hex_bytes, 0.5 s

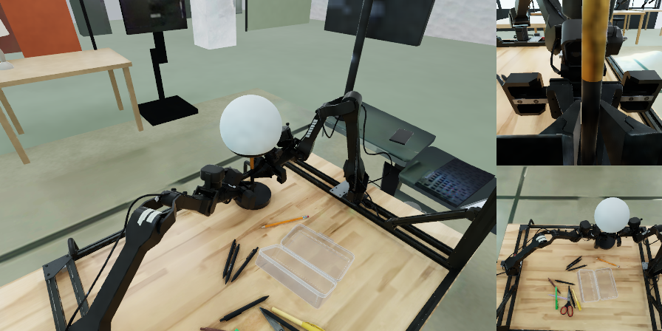R 16 605 804, -79 17 -59, -60 1 80, 13. L 16 651 804, 78 19 60, -61 0 79, 13. Camera 714, 0 57 82, 100 0 0

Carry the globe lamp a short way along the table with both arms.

80E8008008248197D998D7D78067F98177D18149A8
